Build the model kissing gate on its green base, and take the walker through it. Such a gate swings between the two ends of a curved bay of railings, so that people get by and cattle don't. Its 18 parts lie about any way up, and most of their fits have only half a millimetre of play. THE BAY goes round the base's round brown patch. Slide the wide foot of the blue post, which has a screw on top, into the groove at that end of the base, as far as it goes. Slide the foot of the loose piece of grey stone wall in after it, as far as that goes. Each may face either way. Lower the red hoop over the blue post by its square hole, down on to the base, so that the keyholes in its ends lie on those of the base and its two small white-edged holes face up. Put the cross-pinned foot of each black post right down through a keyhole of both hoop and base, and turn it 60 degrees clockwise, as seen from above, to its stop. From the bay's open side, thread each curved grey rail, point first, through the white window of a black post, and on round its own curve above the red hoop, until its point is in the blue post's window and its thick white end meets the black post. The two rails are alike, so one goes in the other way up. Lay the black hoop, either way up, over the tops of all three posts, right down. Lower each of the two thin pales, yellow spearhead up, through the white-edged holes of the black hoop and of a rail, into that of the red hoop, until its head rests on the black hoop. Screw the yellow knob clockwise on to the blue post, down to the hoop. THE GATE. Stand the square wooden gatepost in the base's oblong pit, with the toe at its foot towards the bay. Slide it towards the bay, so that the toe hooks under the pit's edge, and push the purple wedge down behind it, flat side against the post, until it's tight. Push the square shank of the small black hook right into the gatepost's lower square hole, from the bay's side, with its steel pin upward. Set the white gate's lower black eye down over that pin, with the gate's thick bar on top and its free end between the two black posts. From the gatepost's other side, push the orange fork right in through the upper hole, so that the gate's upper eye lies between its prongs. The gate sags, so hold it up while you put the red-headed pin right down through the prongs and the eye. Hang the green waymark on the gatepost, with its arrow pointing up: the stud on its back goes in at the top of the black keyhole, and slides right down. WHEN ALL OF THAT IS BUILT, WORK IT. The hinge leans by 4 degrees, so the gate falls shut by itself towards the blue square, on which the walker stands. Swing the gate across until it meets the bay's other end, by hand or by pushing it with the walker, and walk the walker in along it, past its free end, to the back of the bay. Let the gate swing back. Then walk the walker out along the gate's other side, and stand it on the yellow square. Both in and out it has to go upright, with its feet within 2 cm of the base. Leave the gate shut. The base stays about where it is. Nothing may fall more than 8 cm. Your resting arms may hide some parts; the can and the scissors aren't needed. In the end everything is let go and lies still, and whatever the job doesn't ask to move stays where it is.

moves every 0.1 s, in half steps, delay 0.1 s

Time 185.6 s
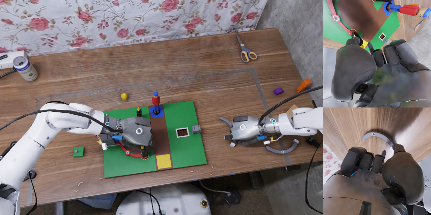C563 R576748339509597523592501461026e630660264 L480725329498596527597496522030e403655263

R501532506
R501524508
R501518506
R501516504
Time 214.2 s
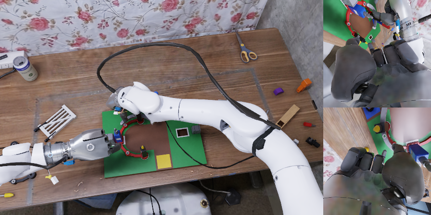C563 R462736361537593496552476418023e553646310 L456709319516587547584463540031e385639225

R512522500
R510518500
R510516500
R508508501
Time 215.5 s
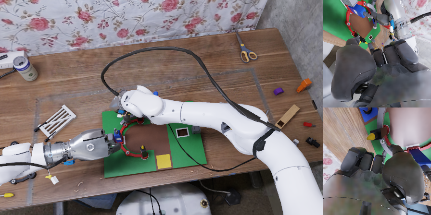C563 R465740361537593496552476418011e555649310 L456709319516587547584463540031e385639225

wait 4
R498500498504500501508
R497500495506498503500
R488502488504484503500
R483502483500472500500
R483502481500466500500
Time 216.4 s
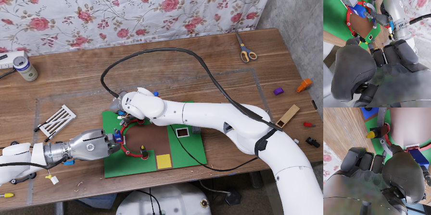C563 R463740360536593501558478421010e556648310 L456709319516587547584463540031e385639225

R483500483500466500500
R485500481500470502500
R486498486500472502500
R492498487498480502500
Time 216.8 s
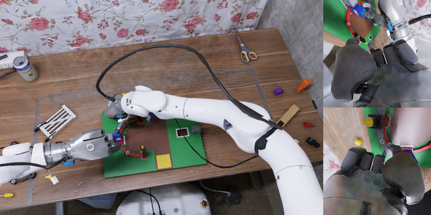C563 R460740356534594508574479437010e555647310 L456709319516587547584463540031e385639225

R495498493500488502500
R497498495500494500500
R498500498
hold
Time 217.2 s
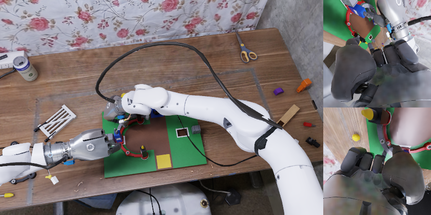C563 R460740355532594510579479442010e555646310 L456709319516587547584463540031e385639225

R497498495
R497498495
R496500497
hold
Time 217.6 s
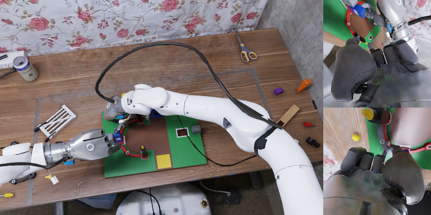C563 R460740355532594510579479443010e555646310 L456709319516587547584463540031e385639225

hold
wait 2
R500498498503498507490
R503498496506496511492
R501500492503492507492
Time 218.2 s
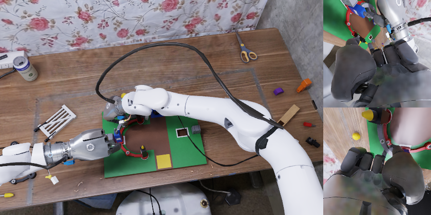C563 R459740355530595512580482443010e556646311 L456709319516587547584463540031e385639225

R498500489500486502492
R496500489500484500492
R495500493500484500492
R495500491500484500492
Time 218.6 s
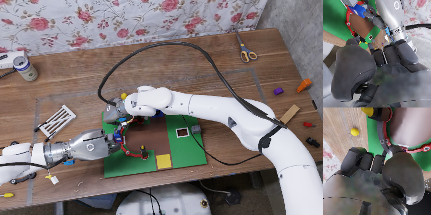C563 R459740353527595515586484451010e558646311 L456709319516587547584463540031e385639225

R493500491500484500492
R494500489500482500492
R494500487500482500492
R494500487500486500492
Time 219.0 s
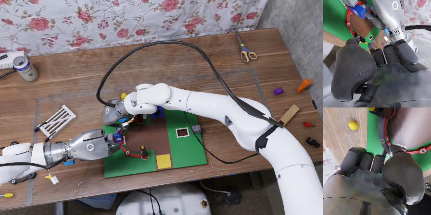C563 R459740352525595519590484460010e555645311 L456709319516587547584463540031e385639225

R494500485500488500492
R494500487498492502492
R494500487
R494500489
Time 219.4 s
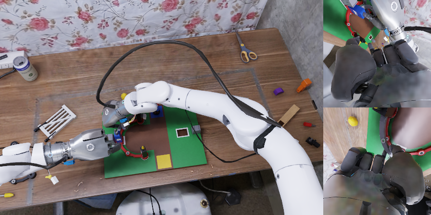C563 R459740351524595521593484467010e554644311 L456709319516587547584463540031e385639225

R494500489
R494500489
R496500489
R495500491
R495500491
R495500493
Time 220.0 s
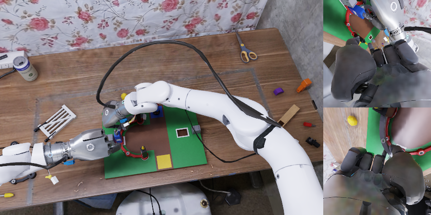C563 R459740351524595521593484467010e554644311 L456709319516587547584463540031e385639225

R497500495
R497500495
R497500495
R497500495
R497500495
R497500495
R497500495
R497500495
R497500495
R497500495
R498500498
R498500500
R500500502502502502493
R501500506505504505493
R503500507509504508493
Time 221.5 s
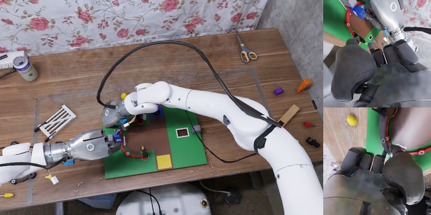C563 R458740351523595521593485467009e555645311 L456709319516587547584463540031e385639225

R503500505511504510493
R502500500507500507493
R498500498502494502493
R498502500500490500493
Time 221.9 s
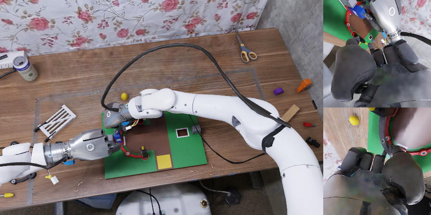C563 R458740351518595525594491466009e560645312 L456709319516587547584463540031e385639225

R498504498502488500493
R499500494502486500493
R499498494502488498493
R497498493500490498493
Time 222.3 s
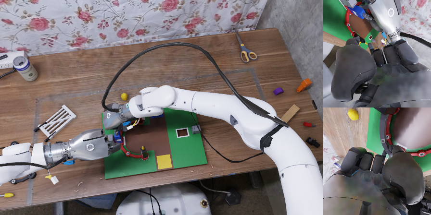C563 R458740350516595527596492473009e559645311 L456709319516587547584463540031e385639225

R496498497500490500493
hold
hold
R499498504
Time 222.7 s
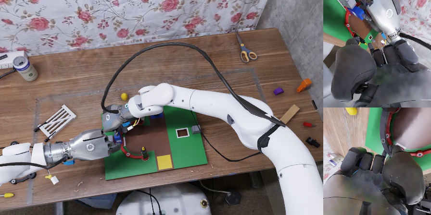C563 R458740348514595527597491479009e557644311 L456709319516587547584463540031e385639225

R499498504
R499498504
R501498504
R501498504
R501500504
R501500504
R501500504
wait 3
R502500502500502500520
R500500502500500500520
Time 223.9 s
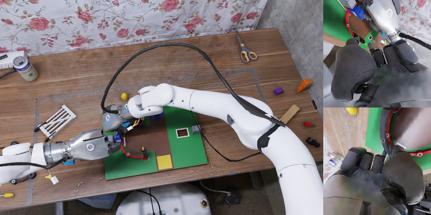C563 R457740348514595527597492479010e557644311 L456709319516587547584463540031e385639225

R502500502500500500513
R504502503
R504502503
R504502501
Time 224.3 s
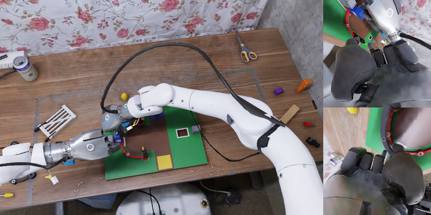C563 R457740348514595527597492479024e557644311 L456709319516587547584463540031e385639225

hold
R502492500
R500484500
R498474502
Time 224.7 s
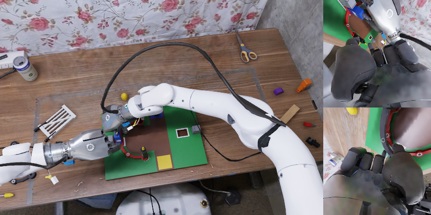C563 R458739348514595527597491479024e557643312 L456709319516587547584463540031e385639225

R498470502
R500464500
R500460500
R498468500
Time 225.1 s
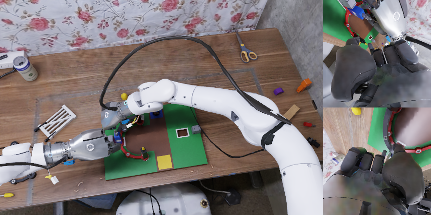C563 R458734348514595527597491479024e559641312 L456709319516587547584463540031e385639225

R498476500
R498490498
R498496500
hold
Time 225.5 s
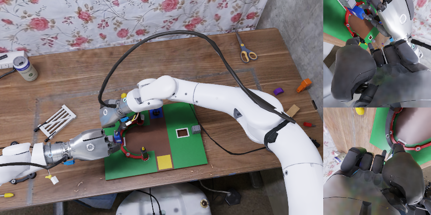C563 R457729348514595528597492479024e561639313 L456709319516587547584463540031e385639225

hold
R508488503503504509500
R517478507503508517500
R549460510498514534500
R572446508494518550500
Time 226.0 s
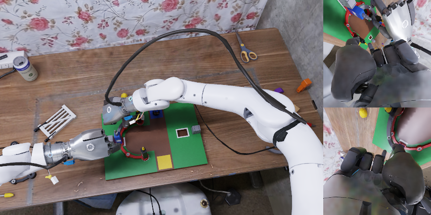C563 R460725350506596528597502475024e571639312 L456709319516587547584463540031e385639225

R604446509484520560500
R617448503479518565500
R631462504473520566500
R633470502471518566500
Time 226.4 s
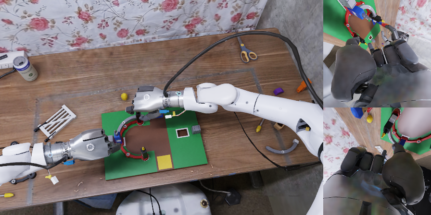C563 R480713353466592520583539460024e601644304 L456709319516587547584463540031e385639225

R639484503469520564500
R643492506465524561500
R642504502464526555500
R636512499465526551500e522566443
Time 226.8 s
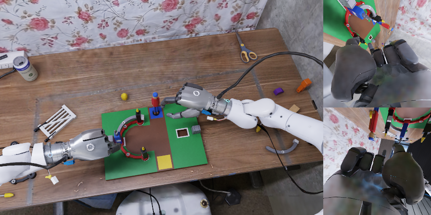C563 R508706353428569509550561439024e615653291 L456709319516587547584463540031e385639225

R631518494466528545500e522576431
R629520493467532541500
R637522491463536538500
R644526486460538536500
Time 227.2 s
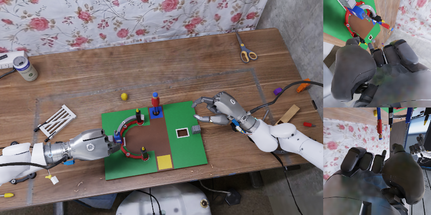C563 R530707353412547511521556420024e619664280 L456709319516587547584463540031e385639225

R645536480460540524500
R638540475461538516500
R621540470464532506500
R605540467468528499500e545452439
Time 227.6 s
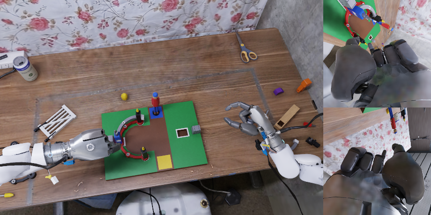C563 R563712351410534528482530406024e629664262 L456709319516587547584463540031e385639225

R584536470473522493500e535454449
R567530473479516492500
R554522481485512493500
R548522482487510492500
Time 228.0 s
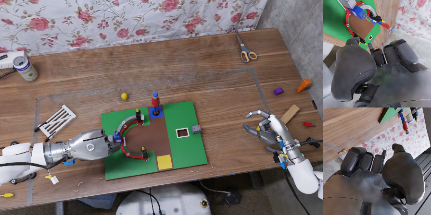C563 R581718347416542535468515406024e635655253 L456709319516587547584463540031e385639225

R544524481487508492500
R545522483488508490500
R556520481488510486500
R564524478487510484500
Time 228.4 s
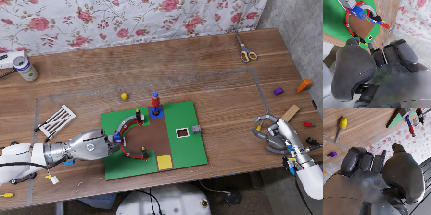C563 R590723344422551536464509407024e637651247 L456709319516587547584463540031e385639225

R580532471486510475500
R588536468485508471500
R602546458484500463500
R616550451483496457500e510482441
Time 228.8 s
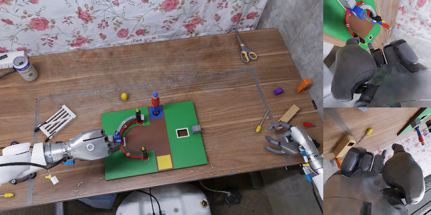C563 R605730338434567533461507408024e639644239 L456709319516587547584463540031e385639225

R607548457484488451500e508490439
R590534471484482451500
R549520500487478455500
R522518512489480458500
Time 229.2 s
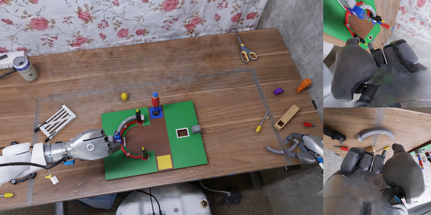C563 R623740329459590516474506403024e641641231 L456709319516587547584463540031e385639225

R502514512492486472500e501504484
R493504515496492485500e499516482
R498500512
R495498505
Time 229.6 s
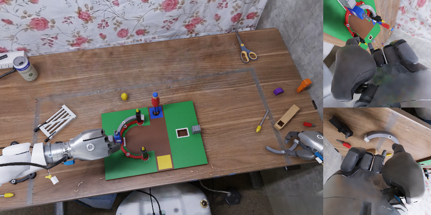C563 R625743331475597508484504401024e641640229 L456709319516587547584463540031e385639225

hold
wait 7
R497502493
R494504487
R490510484498502500500
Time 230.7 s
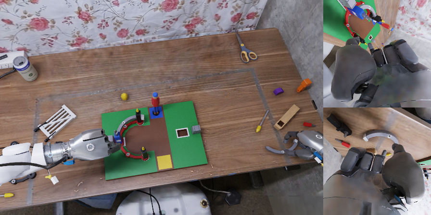C563 R624744330475597508484504401024e641641228 L456709319516587547584463540031e385639225

R490514486498504500500e497518471
R489522494e495530481
R488530502
R487530504
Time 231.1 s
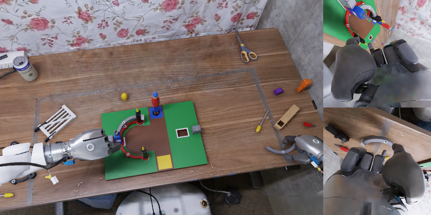C563 R622748328476597507483503402024e640644225 L456709319516587547584463540031e385639225

R492530501
R494526501e493534495
R495524503e492538488
R495516507
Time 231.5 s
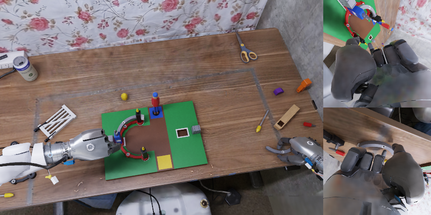C563 R620754328476597507483503401024e640648226 L456709319516587547584463540031e385639225

R495512505
R500508502
R502504500e497510493
R502504500e497510493
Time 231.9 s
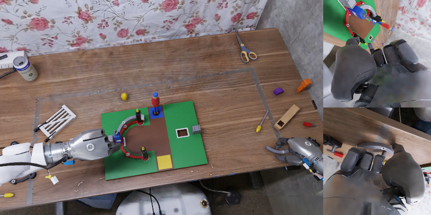C563 R620755329475597508483503402025e639651226 L456709319516587547584463540031e385639225

hold
R502504500
R502504500
R502504500
R502504500
R502504500
R502504500
R502504500
R502504500
R502504500
R502506500
R504508501
R504508501498500500474
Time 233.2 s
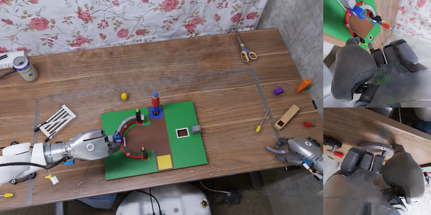C563 R620755329475596508483503402025e638652225 L456709319516587547584463540031e385639225

R504508501498500498474
R500500500500500500492
R500500500500500500492
R500502498500500500492
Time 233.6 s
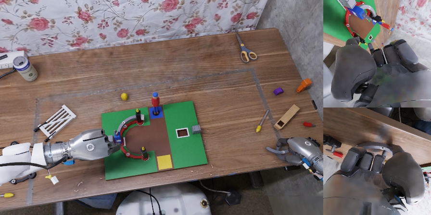C563 R619755329475596508483503402010e638652225 L456709319516587547584463540031e385639225

R502500500
hold
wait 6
R502502500500500500522
R500502500500500500522
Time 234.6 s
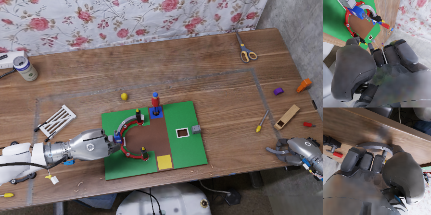C563 R619755328475596508483504402011e639652225 L456709319516587547584463540031e385639225

R504486499498500500514
R505472497
R514452502e501488470
R517442505e500488464
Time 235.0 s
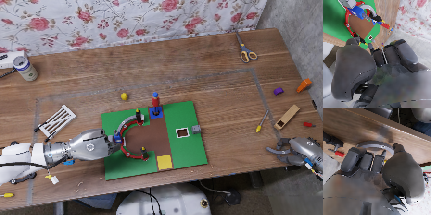C563 R621752327475597506484502401026e639651224 L456709319516587547584463540031e385639225

R515450507502502498500
R511462508
R506478503
R504490503
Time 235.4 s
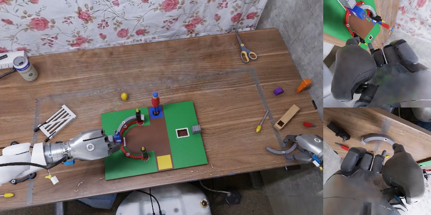C563 R623745328476597506483502401026e639649219 L456709319516587547584463540031e385639225

R500496502
R499496504
R499496504
R499496504
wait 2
R496510501502498500500
R492524501502496500500
R490540498
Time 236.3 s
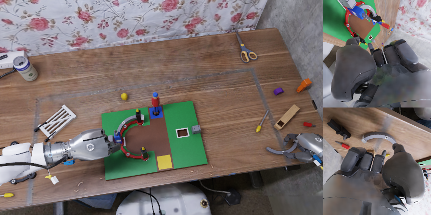C563 R623745328475597508484504401026e639649219 L456709319516587547584463540031e385639225

R490546500
R490542498
R492536497
R494528499
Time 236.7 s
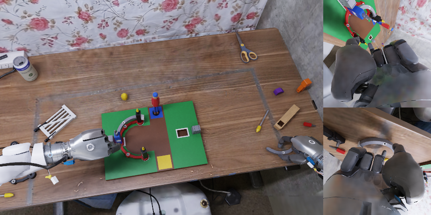C563 R621751329475597507484504401026e639652223 L456709319516587547584463540031e385639225

R496522499e494522501
R498514500e494518497
R500506500
hold
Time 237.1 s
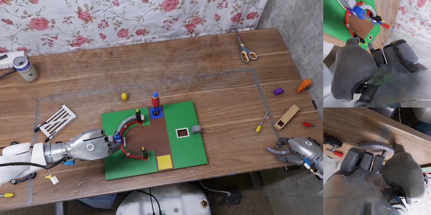C563 R620755329475597507485503401026e638655224 L456709319516587547584463540031e385639225

R501504496
R501504496
R501504496
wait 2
R501504496
R501506494
R501504496500500500471
R501504496500498500471
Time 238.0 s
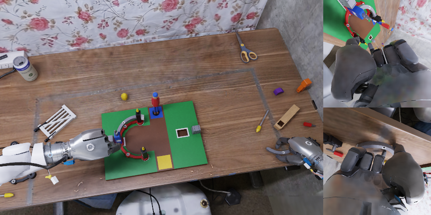C563 R620755328475597507485504401018e638655224 L456709319516587547584463540031e385639225

R502502500500500498493
R502502500498500498493
R502502498498500498493
hold
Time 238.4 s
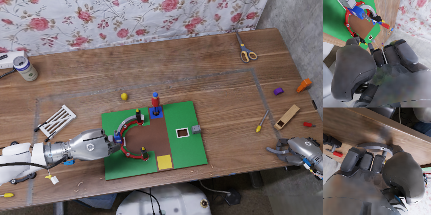C563 R620756328475597507485504401010e638655224 L456709319516587547584463540031e385639225

hold
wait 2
R500488498 L500496500
R500472498 L502490500
R497462504 L511486498496502499500
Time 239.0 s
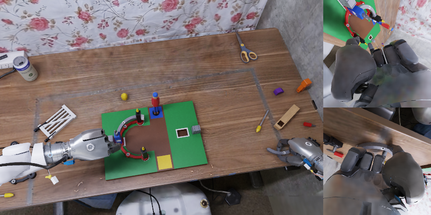C563 R620755327477597506485502401010e638654223 L456709319517587547584462540031e385640225

R494454511 L517484495492502499500
R471450513503498509493 L544488489482504497500
R449450514500496512493 L568492483476506496500
R408450515499490518493 L570496483476506496500
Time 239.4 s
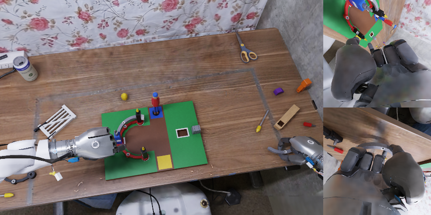C563 R617749327474597504486500401010e639651221 L463707317519591537584465542031e386642228

R380452516498486524493 L557502485478506496500
R361458517498480526493 L538504490484504497500e514538525
R357464517498474526493 L523504494490502498500e510532512
R358468515498470524493e493532556 L506500501
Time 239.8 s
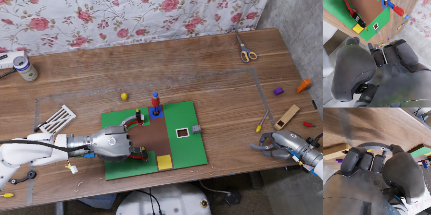C563 R595741329460592497497496400010e639651225 L474707313522595524584469544031e388649235

R360472515499468520493e486546559
R367472520503468519493
R375472520505466517493
R381476519506464513493e467566565
